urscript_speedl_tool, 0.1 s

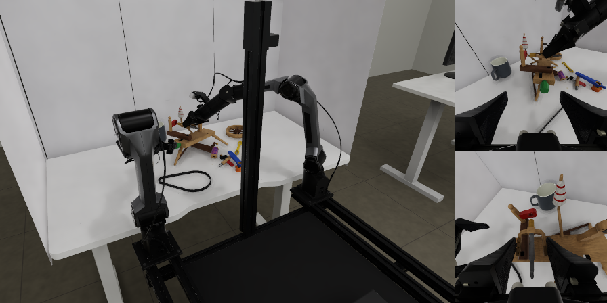R -156 545 1171, -75 64 16, 45 32 83, 53. L -249 566 1043, 28 41 87, 95 1 -31, 100. Camera 705, 0 50 87, 100 0 0

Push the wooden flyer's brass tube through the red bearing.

speedl(in_tool([0.035, 0.012, 0.014, -0.03, 0.07, 0.00]), a=5) # right
rq_move(148) # right
speedl(in_tool([-0.006, 0.005, 0.000, 0.00, 0.00, 0.00]), a=5) # left
rq_move(0) # left
